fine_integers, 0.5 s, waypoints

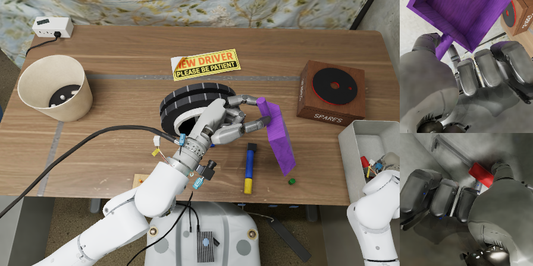R 394 -542 13, 0 0 -100, -37 93 0, 28, tips -36 -153 234, -33 -191 234, -9 -152 134, 12 -153 130, 32 -156 123. L 418 -133 352, -3 -100 6, 95 -5 -31, 15, tips -50 156 225, -51 182 227, -23 155 128, -2 156 126, 18 165 120. Camera 163 4 823, 41 0 -91, 0 -100 0
39378,-54170,1339,-5891,30834,60,2840,-3624,-15327,23363,-3317,-19074,23391,-949,-15180,13400,1198,-15322,12959,3211,-15609,12323,41802,-13290,35237,10300,13735,-14914,1482,-4990,15604,22514,-5090,18187,22671,-2306,15548,12764,-216,15634,12596,1838,16453,11954

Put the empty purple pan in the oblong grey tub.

39378,-53858,10924,-5995,30786,159,3110,-3581,-15400,23341,-3295,-19007,23373,-947,-15177,13404,1198,-15323,12959,3211,-15610,12322,41791,-13291,35231,10312,13722,-14896,0,-4989,15598,22517,-5079,18157,22662,-2306,15548,12764,-216,15634,12596,1838,16453,11953
